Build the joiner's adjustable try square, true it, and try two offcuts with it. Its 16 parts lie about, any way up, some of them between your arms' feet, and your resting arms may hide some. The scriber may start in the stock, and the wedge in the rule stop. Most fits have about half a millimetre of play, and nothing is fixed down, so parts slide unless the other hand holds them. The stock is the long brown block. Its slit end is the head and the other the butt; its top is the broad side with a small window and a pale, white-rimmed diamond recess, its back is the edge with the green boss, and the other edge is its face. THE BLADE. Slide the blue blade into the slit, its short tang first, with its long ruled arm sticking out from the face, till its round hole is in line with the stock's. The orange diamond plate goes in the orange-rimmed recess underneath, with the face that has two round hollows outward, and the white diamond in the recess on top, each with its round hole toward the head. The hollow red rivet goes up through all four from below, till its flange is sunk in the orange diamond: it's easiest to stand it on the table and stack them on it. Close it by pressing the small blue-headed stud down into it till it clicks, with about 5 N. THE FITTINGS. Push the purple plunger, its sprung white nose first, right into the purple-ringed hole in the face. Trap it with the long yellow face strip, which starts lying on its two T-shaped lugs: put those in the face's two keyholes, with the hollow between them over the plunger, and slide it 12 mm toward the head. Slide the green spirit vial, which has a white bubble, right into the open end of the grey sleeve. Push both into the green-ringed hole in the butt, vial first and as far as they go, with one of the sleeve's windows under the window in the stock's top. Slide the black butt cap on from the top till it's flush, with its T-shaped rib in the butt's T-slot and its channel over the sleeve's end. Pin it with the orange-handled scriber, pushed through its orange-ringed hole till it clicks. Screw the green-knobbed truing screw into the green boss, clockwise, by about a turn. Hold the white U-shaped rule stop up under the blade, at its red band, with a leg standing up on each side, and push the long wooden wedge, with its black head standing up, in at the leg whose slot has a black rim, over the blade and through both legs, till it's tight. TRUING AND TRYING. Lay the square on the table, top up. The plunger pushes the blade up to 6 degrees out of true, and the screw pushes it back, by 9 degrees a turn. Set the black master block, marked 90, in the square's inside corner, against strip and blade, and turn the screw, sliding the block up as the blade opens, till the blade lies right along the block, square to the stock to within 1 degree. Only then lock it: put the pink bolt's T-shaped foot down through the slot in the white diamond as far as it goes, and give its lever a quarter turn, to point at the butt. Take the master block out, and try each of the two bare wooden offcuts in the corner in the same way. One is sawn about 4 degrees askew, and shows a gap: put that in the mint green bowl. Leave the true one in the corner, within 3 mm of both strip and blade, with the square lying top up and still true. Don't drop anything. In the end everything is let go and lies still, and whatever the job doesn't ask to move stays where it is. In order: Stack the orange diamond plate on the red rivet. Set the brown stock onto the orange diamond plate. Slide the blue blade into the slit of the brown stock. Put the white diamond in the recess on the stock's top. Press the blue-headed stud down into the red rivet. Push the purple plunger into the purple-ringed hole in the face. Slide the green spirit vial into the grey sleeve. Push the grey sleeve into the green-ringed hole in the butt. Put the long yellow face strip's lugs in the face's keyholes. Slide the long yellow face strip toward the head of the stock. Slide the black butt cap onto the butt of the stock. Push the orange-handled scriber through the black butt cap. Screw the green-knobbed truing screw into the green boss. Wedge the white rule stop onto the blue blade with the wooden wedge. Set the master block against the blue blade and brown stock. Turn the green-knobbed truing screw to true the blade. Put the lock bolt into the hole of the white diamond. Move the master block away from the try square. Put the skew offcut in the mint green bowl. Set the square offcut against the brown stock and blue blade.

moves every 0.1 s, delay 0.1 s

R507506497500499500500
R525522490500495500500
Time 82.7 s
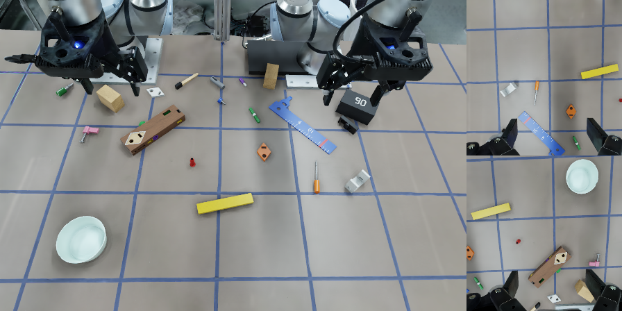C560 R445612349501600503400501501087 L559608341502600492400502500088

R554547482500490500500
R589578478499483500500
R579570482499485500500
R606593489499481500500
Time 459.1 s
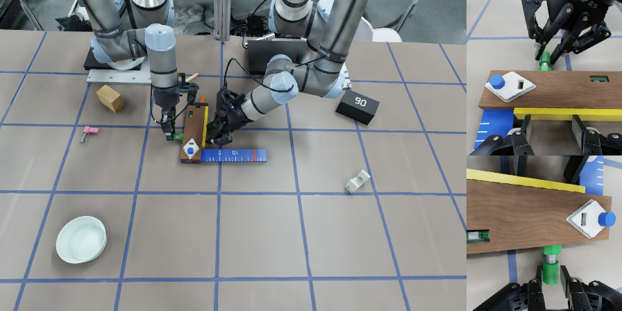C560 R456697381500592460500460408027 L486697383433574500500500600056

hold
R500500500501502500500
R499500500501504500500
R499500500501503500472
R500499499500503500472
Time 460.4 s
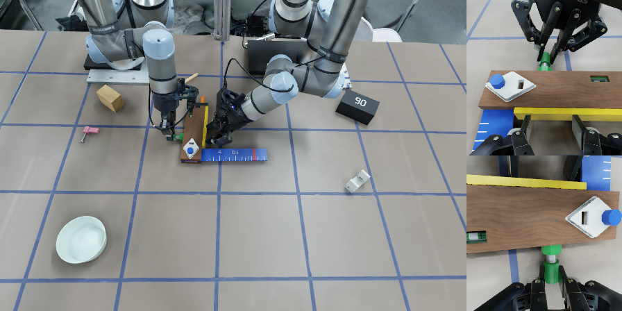C560 R456698382499597476497476403020 L486697383433574500500500600056

R500499501531500499490
R500499501531500499490
R500499501531500499490
R500499501531500499490
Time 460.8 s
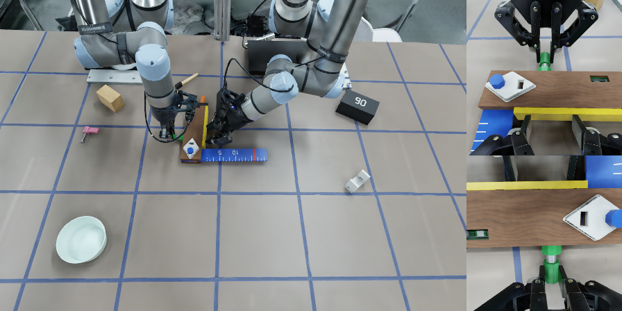C560 R457698382500600505497505400020 L486697383433574500500500600056

R500499501531500499490
R500499501531500499490
R500499501524500499514
R500499500516500499507
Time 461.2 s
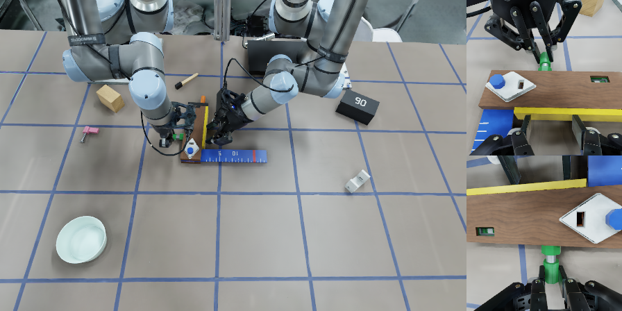C560 R457697382500596527497527404020 L486697383433574500500500600056

R500500500510500499508
R501500499505500500508
R500501499495500500500
R500501499486500500500
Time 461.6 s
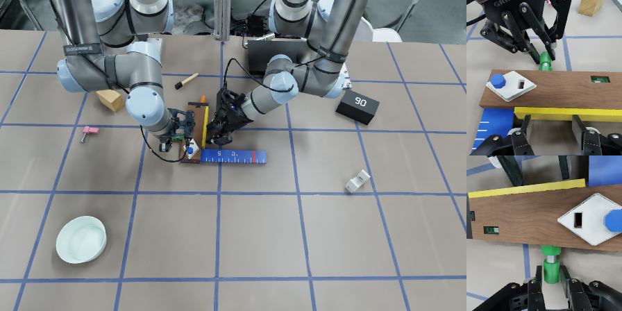C560 R457697382501593537497537407027 L486697383433574500500500600056

R500501499478500500500
R500500500473500500500
R500500500470500501500
R500500500469500501500
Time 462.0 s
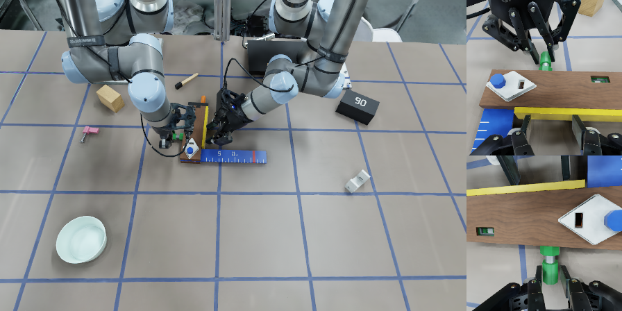C560 R457698382501597523497523403027 L486697383433574500500500600056

R500499500468500501500
R500499500468500500500
R500498500468500500500
R499498500468500500500
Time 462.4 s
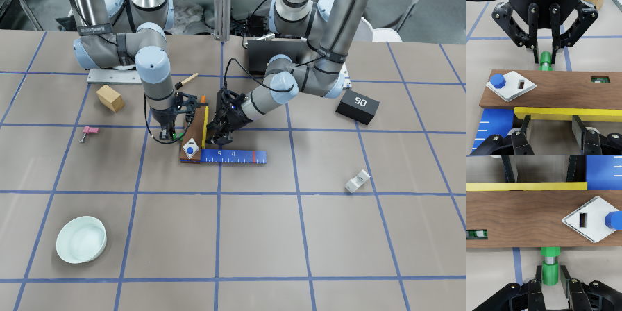C560 R457698382499600494497494400027 L486697383433574500500500600056

R499498500468500500500
R499497500469500500500
R499498501476500500500
R499498502484500500500
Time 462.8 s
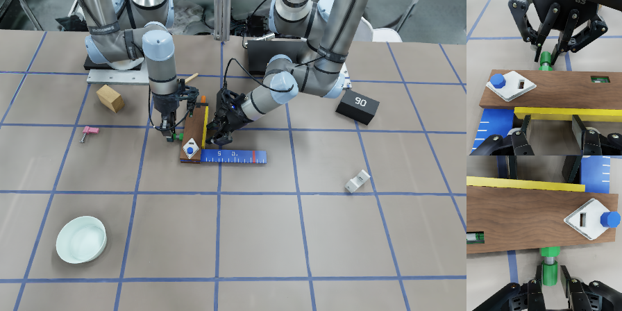C560 R457698381499595468497468405027 L486697383433574500500500600056

R500498502491500500500
R500499502495500500500
hold
hold
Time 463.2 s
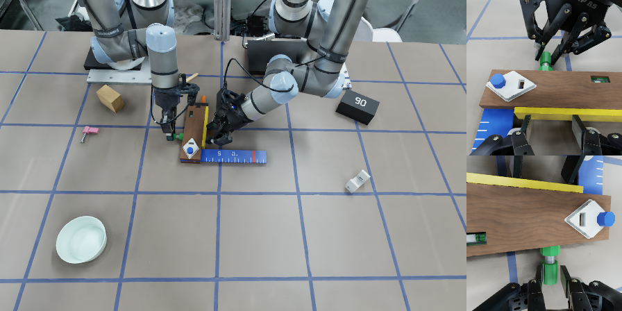C560 R457697381499592462497462408027 L486697383433574500500500600056

hold
hold
hold
hold
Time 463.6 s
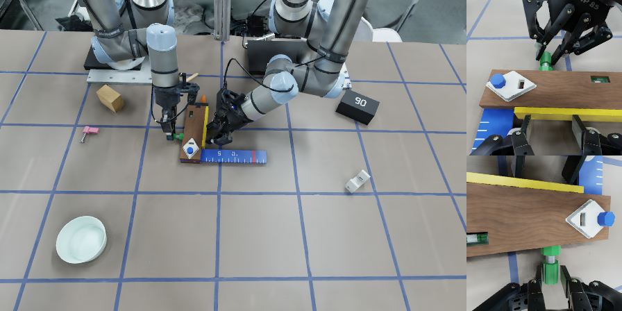C560 R457697382499592460497460408027 L486697383433574500500500600056

R500482500
R500465499
R500448499500500500540
R500437499500500500540
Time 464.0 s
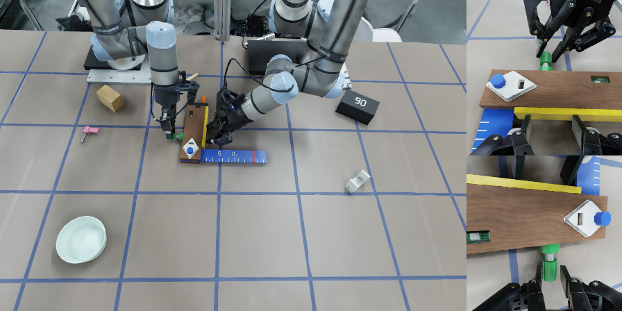C560 R457694382499592461497461408027 L486697383433574500500500600056

R500448499500500500540
R500463500500500500540
R500478500500500500540
R500488500500500500531
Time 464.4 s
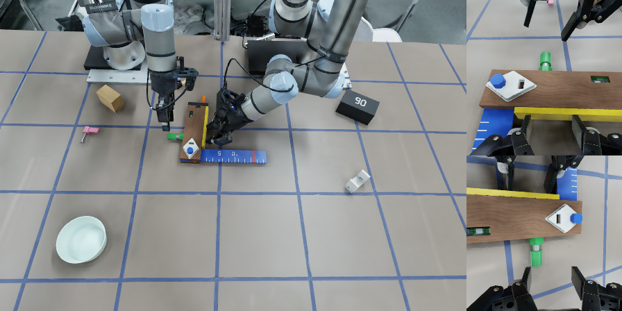C560 R457682382499592461497461408062 L486697383433574500500500600056

R500494499500500500519
R501496499500500500519
R501498499500500500506
hold
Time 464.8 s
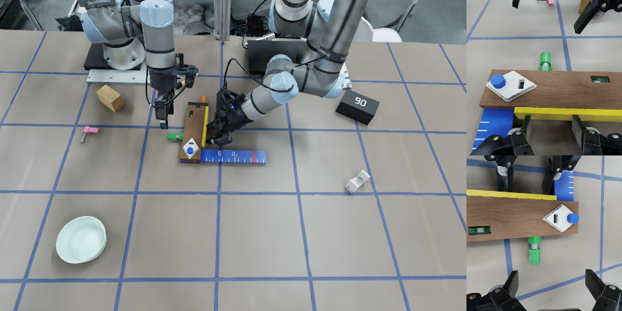C560 R457680382499592461497461408087 L486697383433574500500500600056

hold
hold
hold
L507485500
L513470500
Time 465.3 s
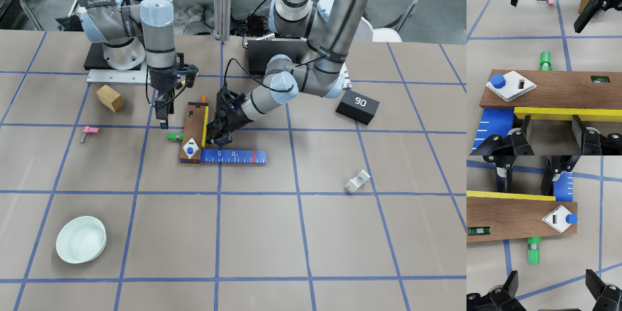C560 R457680382499592461497461408087 L486697383433574500500500600056

L513453500500500500531
L511441500500500500532
L507452501500500500531
L503465500500500500531
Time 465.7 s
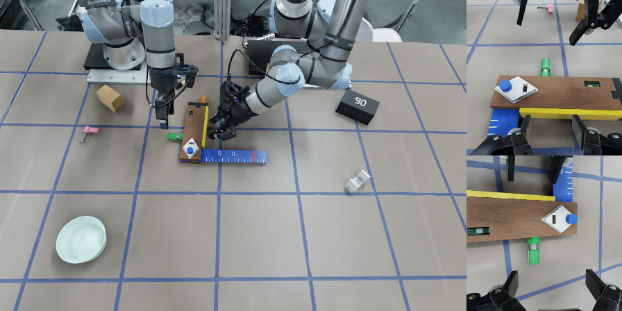C560 R457680382499592461497461408087 L489688383433575500500500600064

L502479500500500500515
L501489500
L500494499
L500497499
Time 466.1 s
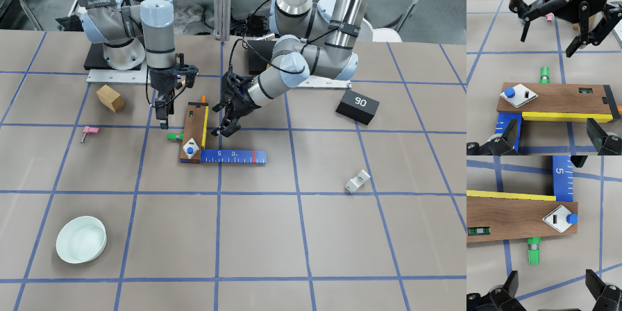C560 R457680382499592461497461408087 L489681384433575500500499600088

hold
hold
hold
hold
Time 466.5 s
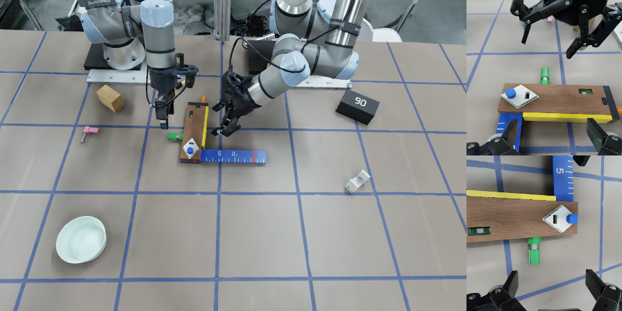C560 R457680382499592461497461408087 L489681383433575500500500600088

hold
R499500500500501500500
R498502502501503499500
R497504506503507497500
R495508510505512495500
R493511516508517493500
R491515521511523491500
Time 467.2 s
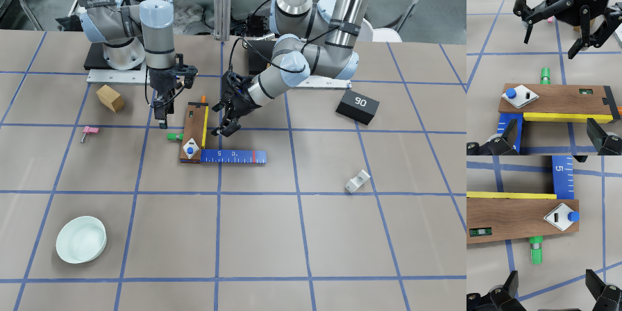C560 R456681383498593463491463408087 L489681383433574500500500600088

R490517526513528489500
R489519530515533488500
R488520535517538487500
R488521539519542487500
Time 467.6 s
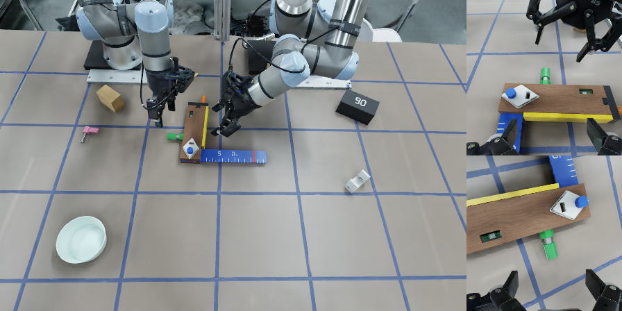C560 R454685389500596473468474409087 L489681383433575500500500600088

R489521543521546487500
R490520546522549488500
R492519549523552489500
R494517551524554490500
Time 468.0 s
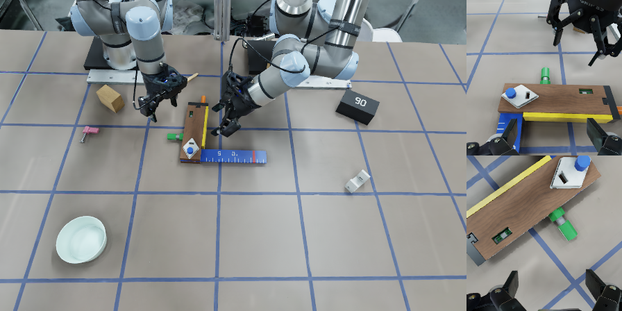C560 R451690399503599489435494424087 L489681383433575500500500600088

R496515553525556492500
R499512554526556493500
R501510554527556495500
R504507552528556496500
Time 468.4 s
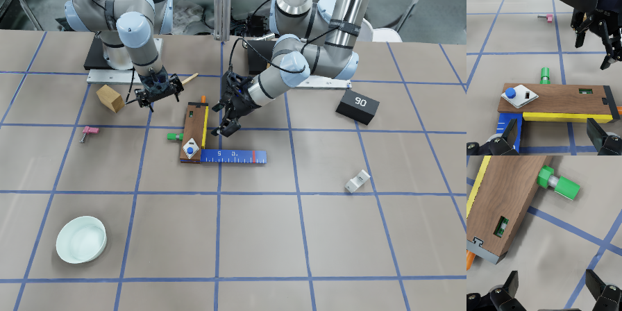C560 R450694413511599508406513468087 L489681383433575500500500600088

R506504550528555498500
R508502548528553499500
R509500545527551500500
R510498541526547501500
